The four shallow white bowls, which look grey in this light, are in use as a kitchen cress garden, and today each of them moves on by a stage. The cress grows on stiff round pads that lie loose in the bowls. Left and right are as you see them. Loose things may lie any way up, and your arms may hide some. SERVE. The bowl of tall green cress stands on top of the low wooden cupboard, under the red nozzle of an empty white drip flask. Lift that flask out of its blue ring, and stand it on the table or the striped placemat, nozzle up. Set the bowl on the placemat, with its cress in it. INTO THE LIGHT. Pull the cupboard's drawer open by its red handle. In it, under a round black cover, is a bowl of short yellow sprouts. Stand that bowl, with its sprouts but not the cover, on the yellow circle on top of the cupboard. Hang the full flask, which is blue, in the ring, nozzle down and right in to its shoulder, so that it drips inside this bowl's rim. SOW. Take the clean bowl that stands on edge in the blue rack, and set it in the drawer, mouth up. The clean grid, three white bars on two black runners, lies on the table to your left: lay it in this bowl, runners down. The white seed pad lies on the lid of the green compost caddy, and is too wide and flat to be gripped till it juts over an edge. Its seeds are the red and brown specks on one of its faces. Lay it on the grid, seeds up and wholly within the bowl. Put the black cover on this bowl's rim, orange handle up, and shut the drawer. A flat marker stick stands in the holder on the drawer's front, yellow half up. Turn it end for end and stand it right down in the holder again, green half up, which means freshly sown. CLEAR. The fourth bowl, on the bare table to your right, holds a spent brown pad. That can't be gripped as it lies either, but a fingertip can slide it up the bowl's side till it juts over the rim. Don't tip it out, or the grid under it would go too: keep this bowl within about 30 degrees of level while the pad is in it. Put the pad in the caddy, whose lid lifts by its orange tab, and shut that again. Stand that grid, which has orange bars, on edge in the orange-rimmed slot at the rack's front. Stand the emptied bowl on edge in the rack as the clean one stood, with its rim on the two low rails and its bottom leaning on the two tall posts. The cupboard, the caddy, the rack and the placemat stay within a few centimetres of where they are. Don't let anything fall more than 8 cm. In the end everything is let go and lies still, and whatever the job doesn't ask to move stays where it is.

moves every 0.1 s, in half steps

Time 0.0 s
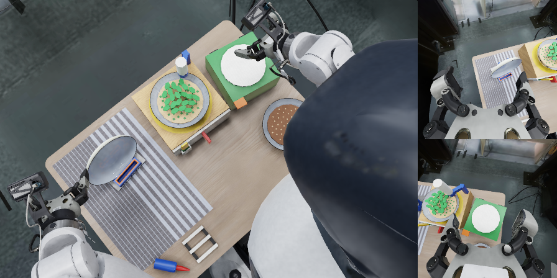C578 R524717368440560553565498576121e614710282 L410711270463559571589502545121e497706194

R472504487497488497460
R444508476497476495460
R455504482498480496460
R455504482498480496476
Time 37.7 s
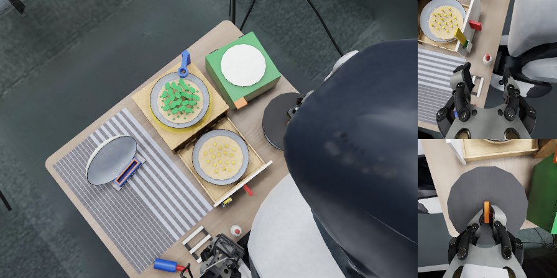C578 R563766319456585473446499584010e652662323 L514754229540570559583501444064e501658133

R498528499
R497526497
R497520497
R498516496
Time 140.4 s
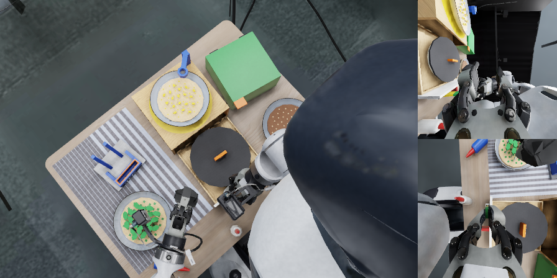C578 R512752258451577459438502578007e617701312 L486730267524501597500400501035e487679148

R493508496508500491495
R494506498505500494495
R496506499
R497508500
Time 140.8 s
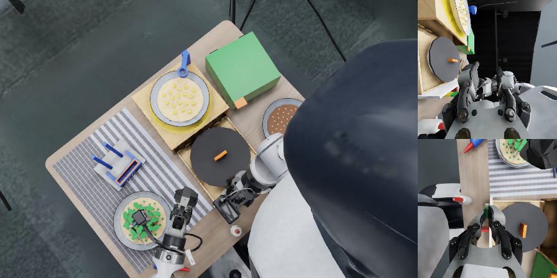C578 R511753257454580462438502578007e614702311 L486730267524501597500400501035e487679148

R499512502
R499514502
R500514500
R500514500
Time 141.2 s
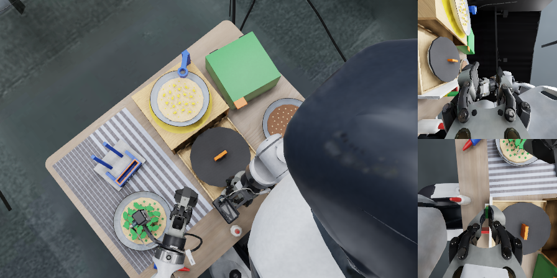C578 R511756257453580462438501578007e614702311 L486730267524501597500400501035e487679148

R500514500
R500514500
R500508500
hold
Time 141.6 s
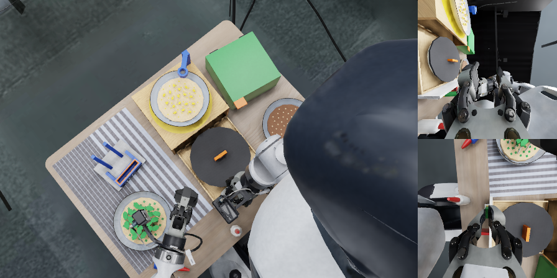C578 R511758257453580462438501578007e614703311 L486730267524501597500400501035e487678147

hold
hold
R500502500501500498519 L493506481485502503517
R500502500501500498519 L486512461469502505517
R518478513500504500515 L482506456468502507511
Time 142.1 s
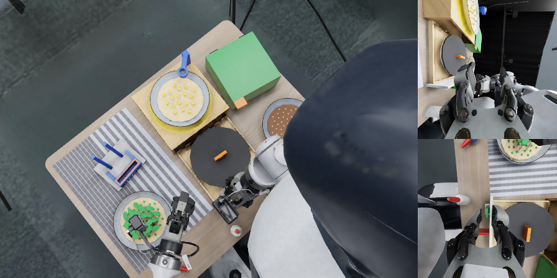C578 R511757257454580462438502579023e615702311 L484732262525515596502401515050e484672144

R533454526499506502500 L487504460469502505500
R535454530500506500500 L490504468475500505500
R541474529500518503477 L490506465474502506500
R548488527499532507477 L488510456466502506500
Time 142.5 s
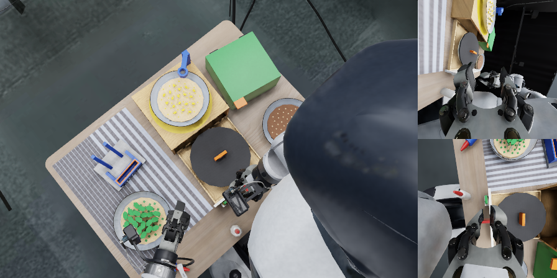C578 R517750262448578467447500585007e624698313 L481734254524536590506407535051e477659140

R561502523498536506487 L483508452462502507500
R563508519498536506500 L489510451461502506500e474428494
R563510519498538506500 L489512451464502506500e492444494
R562510516498538506500 L486512451464502506500
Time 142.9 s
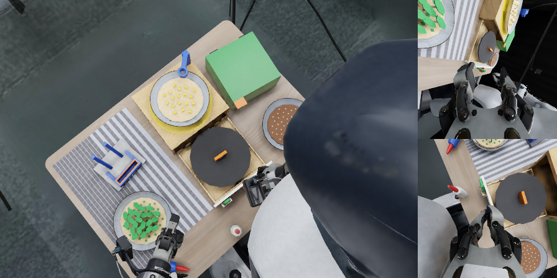C578 R528751267435574482472499596000e640690310 L477738244522561576510421560051e473645139

R562516516498536506500 L485516453462502507500
R561522515496536505500 L485516456464502506500
R548544515497526503500 L485522456464502506500e519502490
R532564512499516502500 L482524456464502506500e514512493
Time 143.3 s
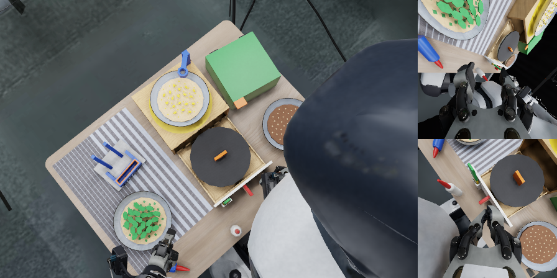C578 R537756270429570495493500600000e648685307 L474743233520581555514442580051e473642138

R514576514498510499500 L482522466471500507500
R501576511 L483522470472502508500
R494558510 L490520475478502505500
R491532513e493514484 L491522479479502503500
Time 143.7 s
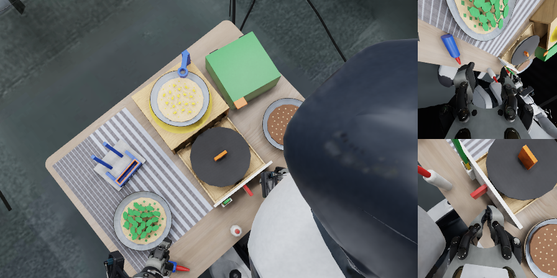C578 R538769272430571496496501600000e647688304 L471748226517591538516460590051e470642140

R488512514e496508489 L488532471473502504500e470510519
R481504526 L485534469474502506500e465510525
R473502535 L485532474476502506500
R459498557 L490528475479502503500
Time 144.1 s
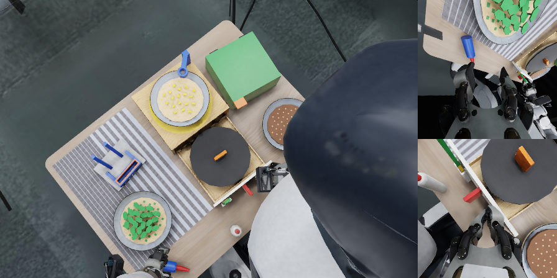C578 R534771276430571495495502600000e645690304 L469755219514597520517477596051e463643145

R453496565 L488524480482502503500
R458496562 L490518487489502504500
R458496559 L491514489490502502500
R454498560 L493516486487500502500
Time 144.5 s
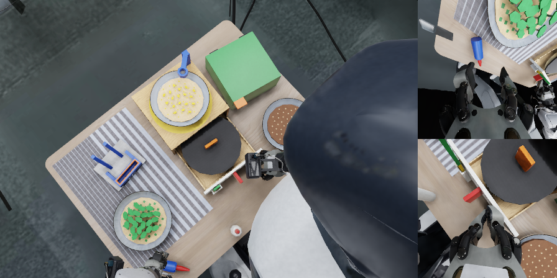C578 R527771285430571495495502600000e641692306 L467759215513599510518488598051e458643149

R457496560 L492512491492500503500
R455494562 L495510496493500502500
R454496563 L494512492492500501500
R457494560 L494510498494500500500e498512506
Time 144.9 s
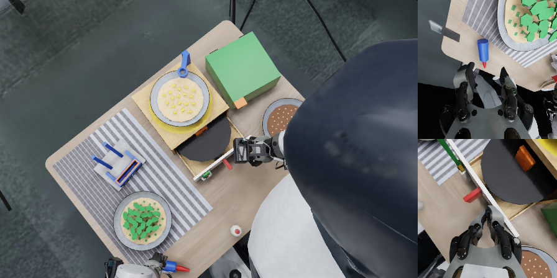C578 R520771294430571495495502600000e636694309 L467761213512599504518494598051e459647149

R457494560 L495508496496500502500e494506508
R454496560 L494506495495500503500
R458494559e472514502 L494506495
R463492553e475512502 L497504500497500500500
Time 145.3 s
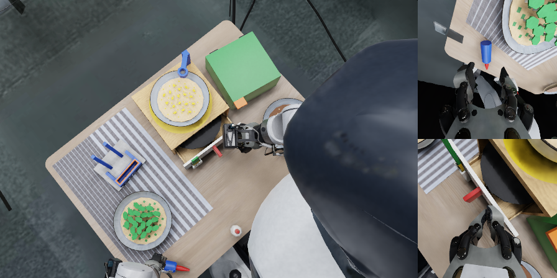C578 R512771305430571496495501600000e630697311 L466763212510599500518498598051e458649150

R468494544 L498504499
R471496541
R476494535 L498502499e491496508
R481494528 L498502499499500502500e489494509
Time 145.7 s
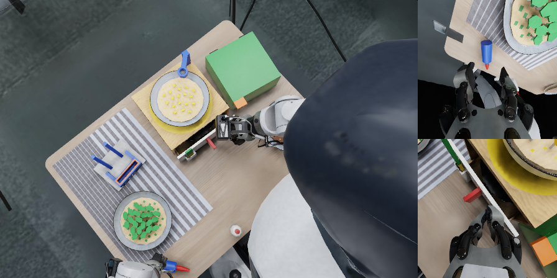C578 R507771311430571496496501600000e626698311 L466764211511599500518498598051e458649150

R487494521 L496500499
R489496519
R487496518
R486496520 L497500500
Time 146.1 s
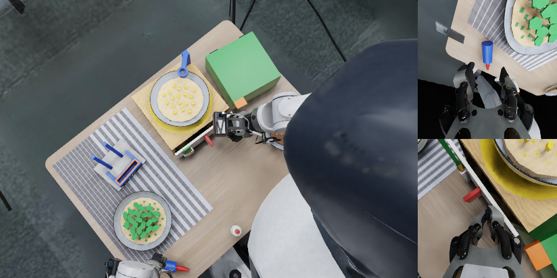C578 R506771313430571496496501600000e625698312 L466764211510599499518499598051e458649151

R487494521
R489494519
R490494518
R492496512 Le491494508
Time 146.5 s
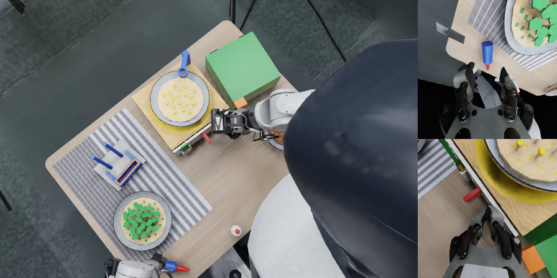C578 R504771315430571496496501600000e623699313 L466764211510599499518499598051e457649151

R495496509 Le491494508
R496496507
R496496507
R496496507
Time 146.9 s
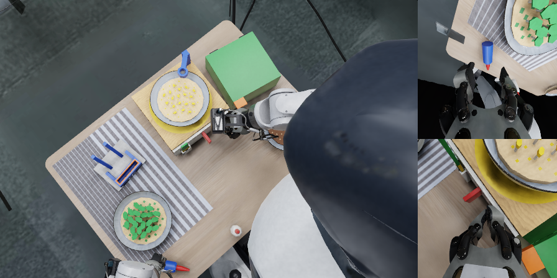C578 R504771315430571496496501600000e623699313 L465764211510599499518499598051e456648152

R498496506
R498496506
R498496506
R498496506
R498496506
R498496506
R508484499 L500530500
R520474496 L502554501497500500500
R526478488 L506558502
R526488485 L505544507
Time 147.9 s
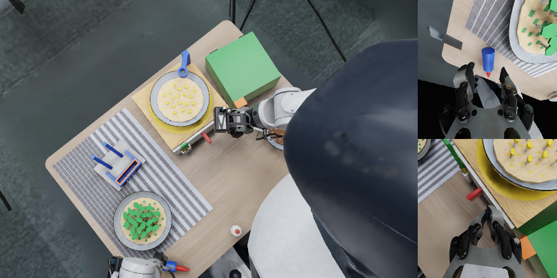C578 R506766315429570497496501600000e627697313 L465773211509600498518500598051e460658152

R523488485 L502536504
R522488487 L503530503
R520490488 L502526501
R516494490 L503520500
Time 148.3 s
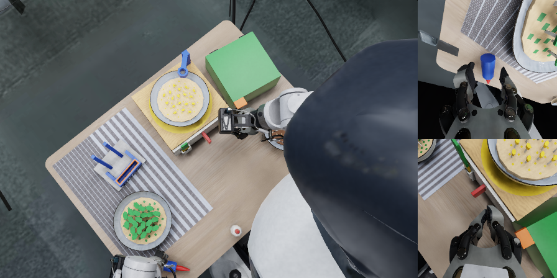C578 R509764314429570497496501600000e630695314 L465779211509600498518500598051e461663153

R515496492 L503516500
R513496490 L503514500e495504509
R513496490 L503514503e494504510
R513496490 L500514500
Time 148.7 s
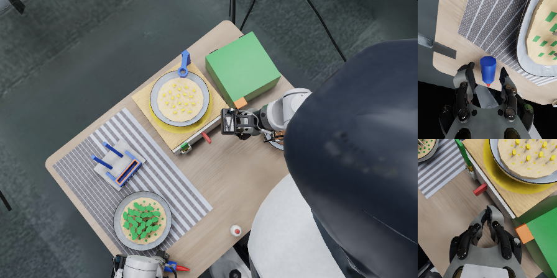C578 R511762313429570497496500600000e632694314 L465782211510599498518500598051e461664154

R512496492 L499512502
R510500495 L502506501500500500460
R507502495 L503502503500500500460
R505504494 L504500501501500498460
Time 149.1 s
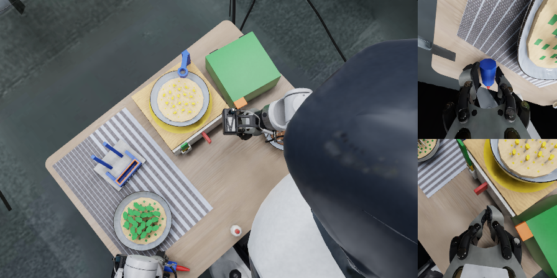C578 R512761313429571497496500600000e633693314 L465783212510600498518500598031e461665155

R504504495 L502500501501500498469
R504504495 L503500500500500500469
R504502495 L501500498500500500469
R504502495
R504504495
R505504494
R505502494
R504504495
R504504495
R504504495
R504504495
R504504495
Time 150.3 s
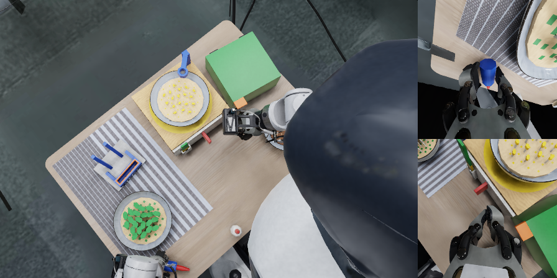C578 R512761312429571497496501600000e633693314 L465783212510600499518500598031e461664154

R504502495
R504502495
R503502497
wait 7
R504500501495508503526 L502472504503504503490
R505498504488516508526 L505442510506506505490
R508498506487518510520 L501432511508506506490
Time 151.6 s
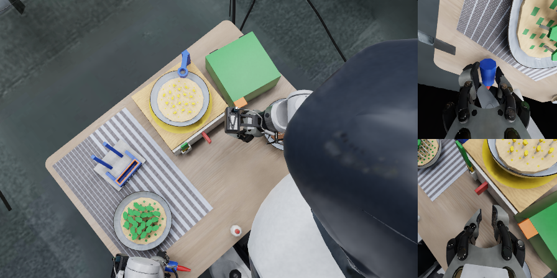C578 R513761312427568498503506600024e635693312 L466776213508600501520497598031e460660153

R509500511485520511500 L504442529514512512490
R512502510481522513500 L507450548518518516490
R511504509486518507500 L509466542515514510490
R512504510486518507500 L505472546517514511490
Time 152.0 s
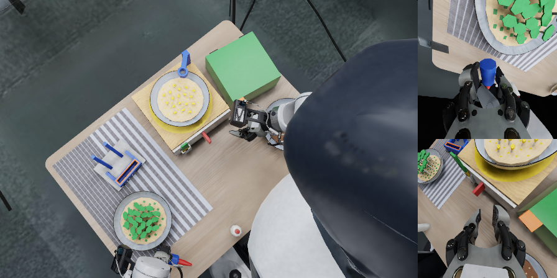C578 R514761313422562500515518597026e638693309 L467767220500599511531489595031e458654152

R509498511482522511500 L503470558521516518490
R508502509488518508500 L508476546517512511490
R509502508487518510500 L512476544515514510490
R506498508481522513500 L508470559521518515490
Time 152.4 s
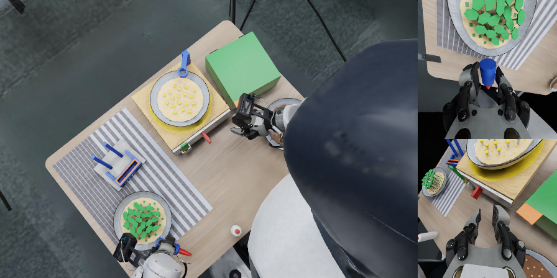C578 R515760315418557504525529593026e640692306 L468763228493597521540483590031e458654152

R508502506486516507500 L508474552518512513490
R506502505487518510500 L507476551517512511490
R507498511483524514500 L508470562521516515490
R509504505485518508500 L506474552517512511490
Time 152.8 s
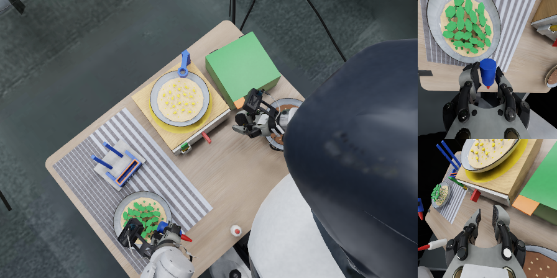C578 R518760317415551510535542583026e642693301 L471757240486592537553475581031e459657152

R508502506486516507500 L507476551517512511490
R506496508484520513500 L505470562521516515490
R506498505487518510500 L506472555517514511490
R507502504485518508500 L504474556517514511490
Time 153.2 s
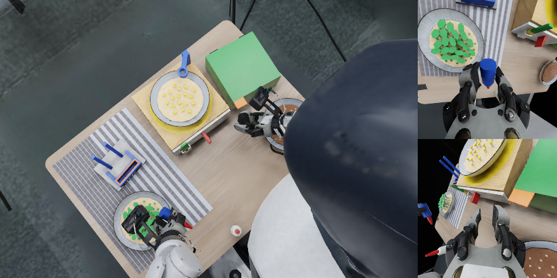C578 R519760318413547516542553574026e644693297 L472752251483586549563472572031e460660153

R507498511482520511500 L504470566520516514490
R506500508487518510500 L506474558518512513490
R508502506488518508500e501508464 L503474558517512511490
R508500506484520510500 L504470566518514513490
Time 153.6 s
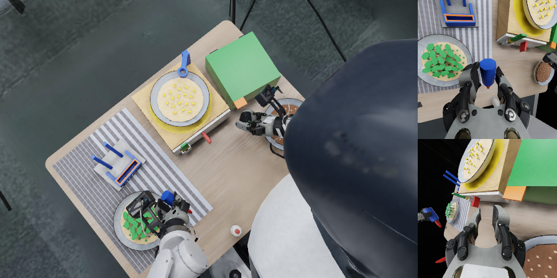C578 R520760319412543521546562564026e644694293 L473748260481579559571470563031e460664155

R508500506484518510500 L500472565518514513490
R506500508485518511500 L501474564518514513490
R506500508485520511500 L498472567517514514490
R508500506487520510500 L498472570517512514490
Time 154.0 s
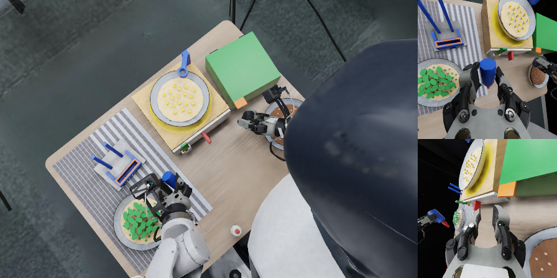C578 R522760320413539529549573548026e644695287 L474741275481568571581470550031e461671160

R508500506485518511500 L499470572518512513490
R508500506484518510500 L501470572518514513490
R508500509484520510500 L498470570518514516490
R506498508485520511500 L498472570518514516490e507534529
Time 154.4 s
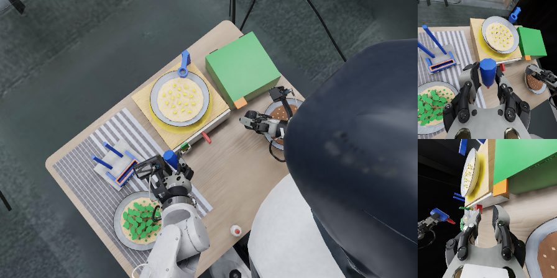C578 R524760321414537535549580535026e644696282 L475736287483558580587472540031e461676165

R506498508485520511500 L499472572518514513490e508534531
R509500508484520510500 L497470571518512513490
R509500508484520510500 L496468570517512514490
R509500508485520511500 L500470571517514514490
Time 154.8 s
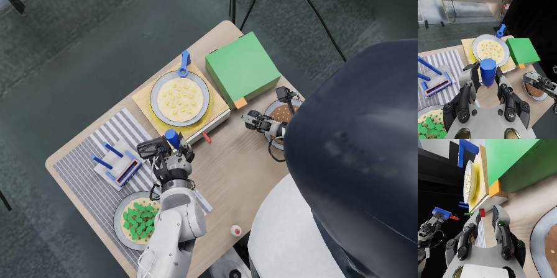C578 R525759323417535544546587518026e643697276 L476731303487545588594477525031e462682172

R508498506487518510500 L497470571518514513490
R508500506485518508500 L497470571520514514490
R506498508485520511500 L499470572518514516490
R506496508485520511500e487504463 L499470572517514514490
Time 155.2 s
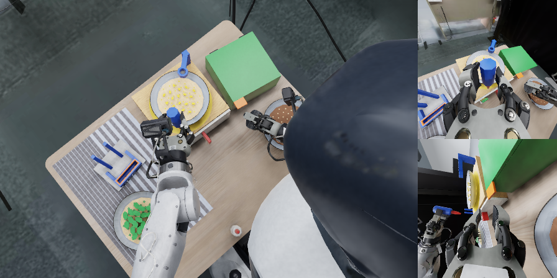C578 R527759324421534551541591503026e642697271 L477725316494533594598484512031e461687182

R509500508485520511500 L499474575518512513490
R509500508485520511500 L498480577517510511490e512526557
R508500509485518511500 L502486578515510510490
R505500507490512505500 L496488551509506508490
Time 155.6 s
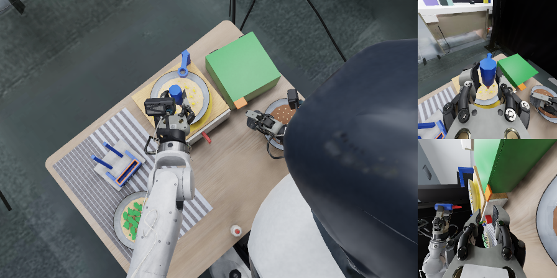C578 R528759325424534556534593490026e640697266 L478723329499523597599489503031e463691191

R506500505490512505500 L497494550509506508490
R508498506488516508500 L501500564511508509490
R506498508487518510500 L503500574511506509490
R505496507491514508500 L500496552508504506490
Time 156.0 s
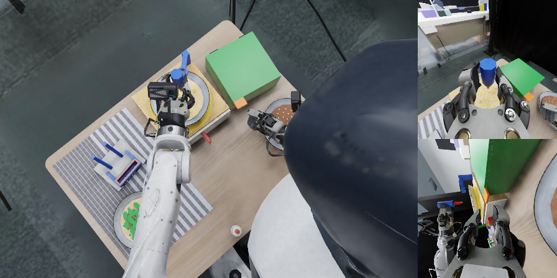C578 R530760326429535560528594479026e639697262 L479723342503517599600495498031e465693203

R503496505492512506500 L501498543507504504490
R505498507493510505500 L498500540506504505490
R503498505493510505500 L502500538505504504490
R503498505496508505500 L500498531505502504490
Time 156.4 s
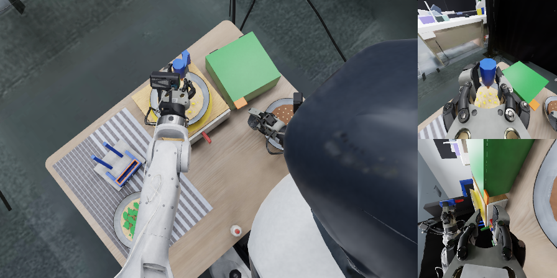C578 R530759326431536563523593472026e638697260 L480723349506514599600498495031e466693210

R502498504496506505500 L499498526
R503500505496506502500 L499498523503502503490
R505500504496506502500 L499496520
R503498503497504503500 L496496517503502503490
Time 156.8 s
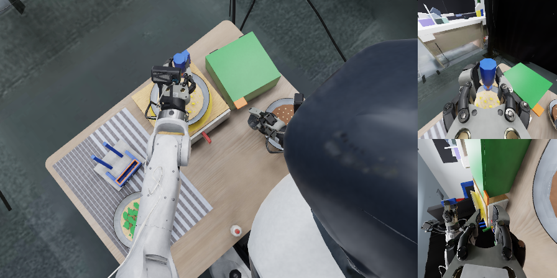C578 R531759327433536564521593469026e637697259 L480724352507512599600499493031e467693214

R502498504497504503500 L499496517
R502498504 L499496517503502503490
R502498504499504502500 L500496513
L496496507e509504505
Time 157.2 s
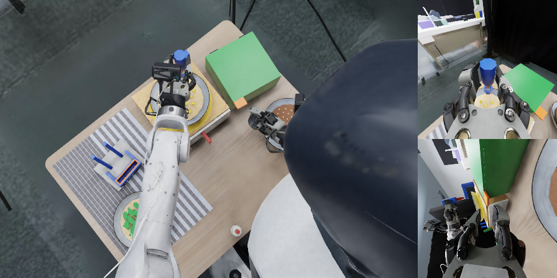C578 R531759327433536565519593468026e637697258 L480724355508511599600500492031e468693216

L497496503e507504501
L496498502
hold
hold
L496498502
L496498502
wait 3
L500504500
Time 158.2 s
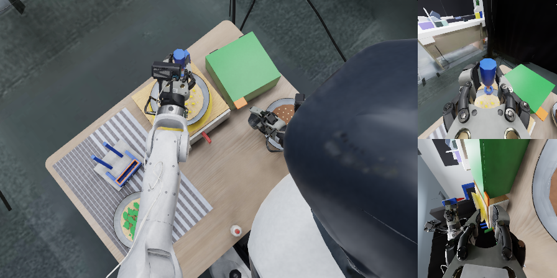C578 R531759327434536565519593468026e637697258 L480723355508511599600500492031e469693216

L500510500
L501514498
L504516498501500498490
L504518498
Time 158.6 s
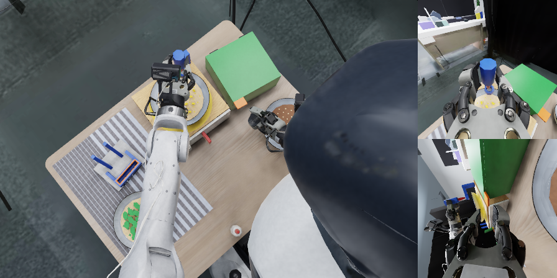C578 R531759327434536565519593468026e637697258 L479725355507510599600500493031e470694217

L505518497
L503516497
L504516498
L504518498
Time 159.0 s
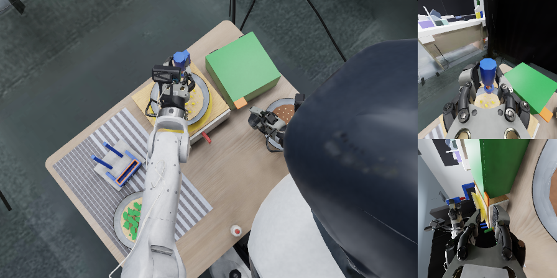C578 R531759327434536565519593468026e637697258 L479728355507510599600500493031e471694217

L504518498
L503518497
L503516497
L503516497
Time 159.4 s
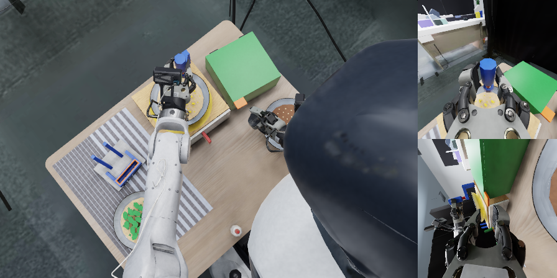C578 R531759327434536565519593468026e637697258 L480731355508510599600500492031e472695218

L501516498
L501518498
L500518497
L500518497
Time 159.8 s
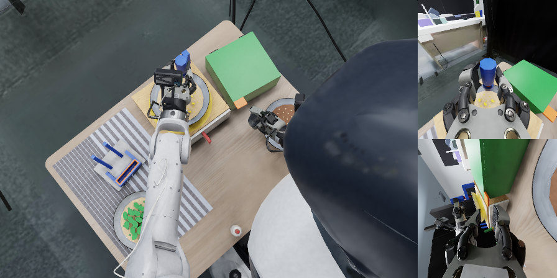C578 R531759327434536565519593468026e637697258 L480733355508510599600500492031e472695219

L500516497
L501512498
L501506498
hold
